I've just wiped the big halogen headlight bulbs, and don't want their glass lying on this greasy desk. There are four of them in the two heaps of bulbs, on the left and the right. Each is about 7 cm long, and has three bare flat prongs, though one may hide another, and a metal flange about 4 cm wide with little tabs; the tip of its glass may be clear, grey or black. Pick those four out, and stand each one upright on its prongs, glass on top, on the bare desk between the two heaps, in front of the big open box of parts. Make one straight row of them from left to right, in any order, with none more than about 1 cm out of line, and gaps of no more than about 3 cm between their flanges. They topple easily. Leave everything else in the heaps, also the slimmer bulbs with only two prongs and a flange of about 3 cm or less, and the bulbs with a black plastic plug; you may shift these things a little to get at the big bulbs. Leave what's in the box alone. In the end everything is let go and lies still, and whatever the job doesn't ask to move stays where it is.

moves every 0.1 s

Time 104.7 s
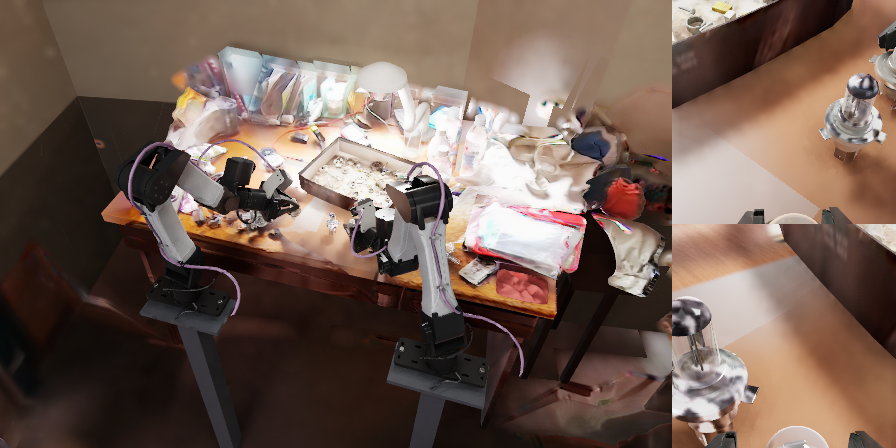C543 R508753513448528581584499554031 L473739517583544535539499408016

R500494503
R500494502
R502493498 L503501502500498500500
R503490495 L507502503500496500500
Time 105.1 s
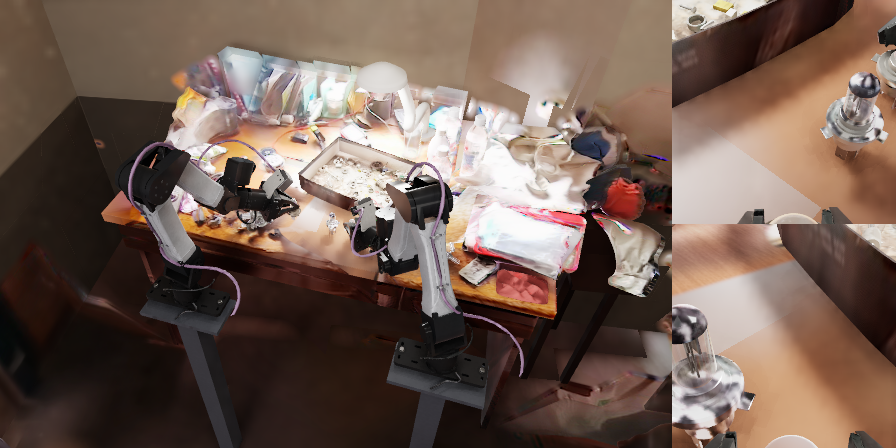C543 R508753514448527581584499554031 L473740518582545535540499408016

R508484487 L515505508500489500500
R513478480501501501500 L523504513501484499500
R516476478499504503500 L526506518502478498500
R517478479496507505500 L525505523504473497500
